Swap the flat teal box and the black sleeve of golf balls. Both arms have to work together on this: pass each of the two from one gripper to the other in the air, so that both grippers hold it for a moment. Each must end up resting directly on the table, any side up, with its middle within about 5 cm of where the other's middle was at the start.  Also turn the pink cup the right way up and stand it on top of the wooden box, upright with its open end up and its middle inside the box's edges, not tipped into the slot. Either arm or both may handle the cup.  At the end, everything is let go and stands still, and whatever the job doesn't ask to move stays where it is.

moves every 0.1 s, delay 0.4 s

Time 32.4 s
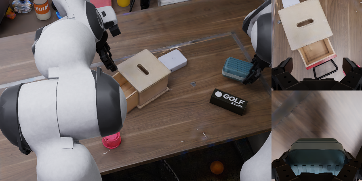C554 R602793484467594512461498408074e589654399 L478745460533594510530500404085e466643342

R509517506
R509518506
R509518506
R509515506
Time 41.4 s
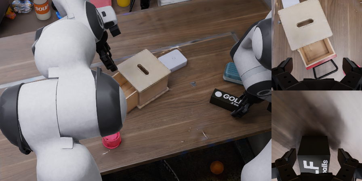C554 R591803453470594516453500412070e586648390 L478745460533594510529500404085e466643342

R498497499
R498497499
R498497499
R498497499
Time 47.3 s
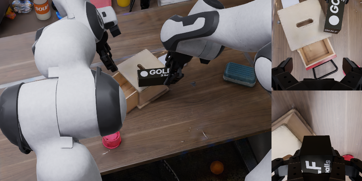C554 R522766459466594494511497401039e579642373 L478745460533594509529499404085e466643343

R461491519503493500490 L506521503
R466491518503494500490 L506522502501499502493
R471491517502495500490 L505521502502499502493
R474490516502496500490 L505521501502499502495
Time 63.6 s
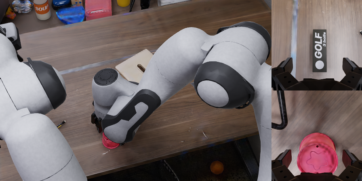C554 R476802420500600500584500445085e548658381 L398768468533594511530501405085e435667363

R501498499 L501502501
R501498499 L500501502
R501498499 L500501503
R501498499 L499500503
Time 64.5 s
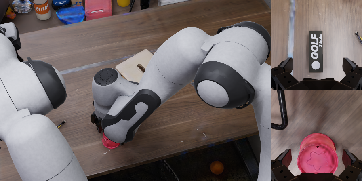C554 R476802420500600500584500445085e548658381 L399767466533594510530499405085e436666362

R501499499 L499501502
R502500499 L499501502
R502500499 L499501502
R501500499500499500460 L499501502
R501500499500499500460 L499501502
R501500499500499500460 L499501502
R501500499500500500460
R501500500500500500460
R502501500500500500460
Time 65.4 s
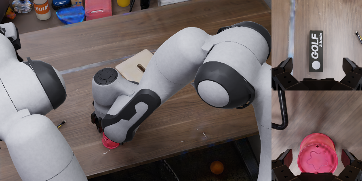C554 R476801420500600500584500446077e549657381 L399767466533594510530500405085e435666362

R502501500500500500460
R501501500500500500460
hold
hold
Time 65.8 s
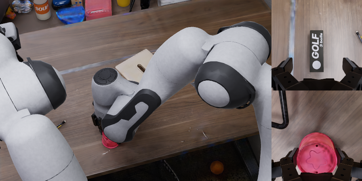C554 R476801420500600500584500446059e549657381 L399767466533594510530500405085e435666362

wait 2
R501491500
R501482500
R501467500
R500455500
R500454499
R501451499499500503490 L504498498499499498500
R503450499498500504490 L507496497498499496500
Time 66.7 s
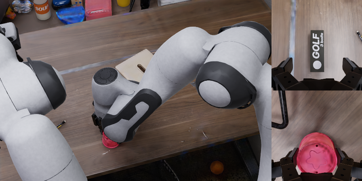C554 R476800420501600500584500446059e550656380 L399767466533594511530500405085e435666362

R504449499497500505490 L510495495498498494500
R504463499497500504490 L509495495498498494500
R504462502496499508490 L515492492496496491500
R505462503494499512490 L521488489495494487500
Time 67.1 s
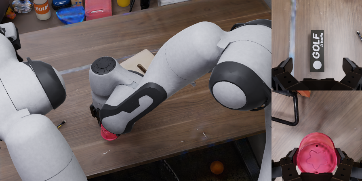C554 R476787421500600501584501446059e555651376 L399767466533594511530500405085e435666362

R505463505494499514490 L523487489495493486500
R507464510494499518490 L528483486494491482500
R507467512494499521490 L534479482492490479500
R507473514493499524490 L539475480491489476500
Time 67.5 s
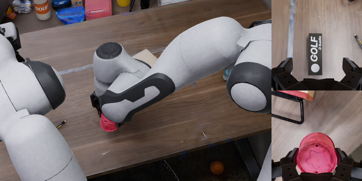C554 R476775422495600499584504445059e562646371 L401766466538592510530498405085e435666362

R507477516494499526490 L541473478490489475500
R506480518495500527490 L543472477490489475500
R506481519496500527490 L544472476490489475500
R505480518496500526490 L545473474490489475500
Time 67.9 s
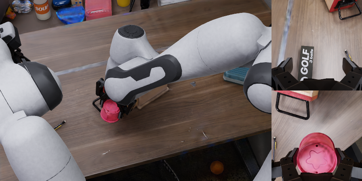C554 R478764424478597491582513444059e569642368 L409764463552585509536488407085e433666361

R505479517495499526490 L546473472490489475500
R505477516494499526490 L546473471489489475500
R505476517494499527490 L546472470489489475500
R504475519494499528490 L546472470489489475500
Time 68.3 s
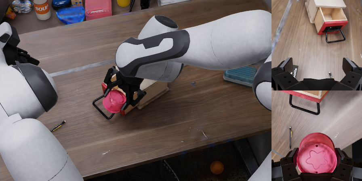C554 R480759430453587484576530442059e574641366 L419758459571570509539472412085e431666359

R503475520494499528490 L546471470489489475500
R503475521494500528490 L546471470489489475500
R502477522494500528490 L545471470489489475500
R501480524493500528490 L546471471489489475500
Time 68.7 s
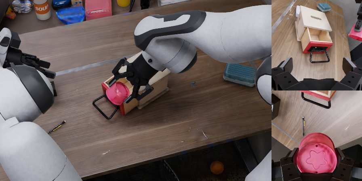C554 R483754434433571478566543439059e577640367 L431752455585551512538456418085e431664356

R500481526493500528490 L546471471489489475500
R498483528494500527490 L549473474489490477500
R497484529495501525490 L551475477490491479500
R496487527496501522490 L548477480491492482500
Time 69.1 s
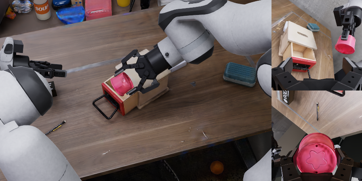C554 R486747437419553474556553436059e579641369 L441746450593532517533443425085e431661352

R496489525497501519490 L545481485493494487500
R496490523498501517490 L540484489494495491500
R496491522499501515490 L534486492495496494500
R496492520499501513490 L529489495495497496500
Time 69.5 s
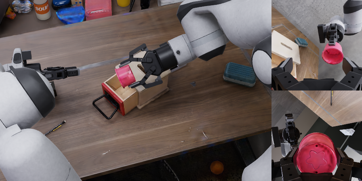C554 R488741441409527470540560431059e580643377 L455740446596509525524430433085e434657349

R496494519499501511490 L525492496495497498500
R496496518500502509490 L517495496496497499500
R496496517501502508490 L514496497496497500500
R497496516501502508490 L512497497496498500500
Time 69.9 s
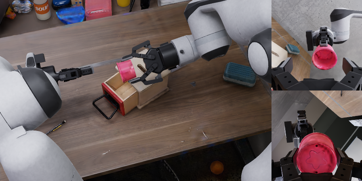C554 R489738443406514469533562428059e580645383 L466737445596500527519426435085e437654347

R497495516501501508490 L513497498496498500500
R498496516500501508490 L514497499496498500500
R498496517500502508490 L515497499497498500500
R497497517500502508490 L515497499497498501500
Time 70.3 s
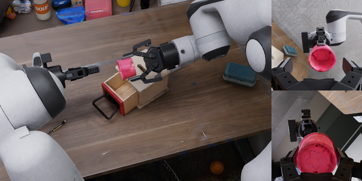C554 R489737445405509469530562427059e580646385 L470736445596499528518425436085e439653347

R497498516501502507490 L512497498497498501500
R497498515501502506490 L509497497497498501500
R497498515502502506490 L506497496497498501500
R496498515502502505490 L504497495497497500500
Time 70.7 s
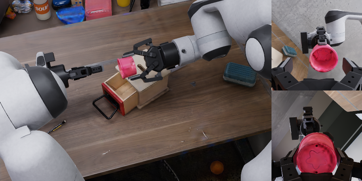C554 R489736445405505469528562427059e580647386 L473736446596498528517425436085e440653348

R496498514502502505490 L504497495497498500500
R497500512501501504490 L503498496497499501500
R498501508 L501499498
R499501505
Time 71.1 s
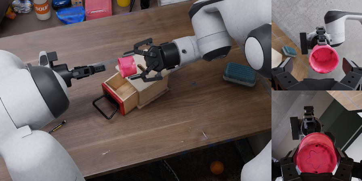C554 R489736446405503469526562426059e580648387 L475736446596499528518425436085e441652348

hold
L498501501
R500498498 L498501501
R500498498
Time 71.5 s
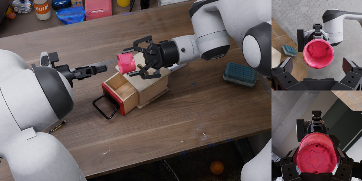C554 R489736449405500470523564427059e579649390 L476735445596500530519423439085e443651346

R500499498
R501499498
R501499498
R501499498
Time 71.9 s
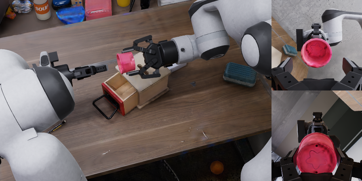C554 R488736450405500470523564427059e579650391 L476735445595501530520423439085e443650346

R501499498
R501499498
R501499498 L507500504
R501499498 L515500506
R501499498 L523500509
R501500498 L527501510
R501501497 L521502508
R501501498 L517502506
R500501498 L513502504
L512502504
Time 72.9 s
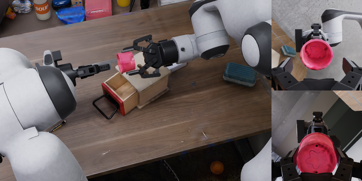C554 R488735450405500470522565427059e579650391 L479735446596500529519423439085e444650347

L513502503
L513503503
L513503503
L511503502
